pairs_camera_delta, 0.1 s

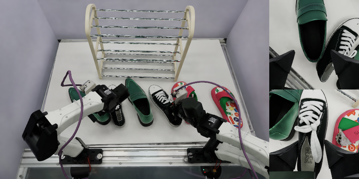R 178 92 914, -45 -34 82, 84 -47 27, 62. L -173 89 897, -50 0 87, 65 -66 37, 87. Camera 948, 0 -50 -87

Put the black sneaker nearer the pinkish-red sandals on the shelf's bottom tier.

R: position x=-5 y=-52 z=+10 rotation rx=+4.2 ry=+2.5 rz=+12.5 grip=-41 | L: position x=-10 y=+10 z=+30 rotation rx=-0.1 ry=-0.1 rz=+0.2
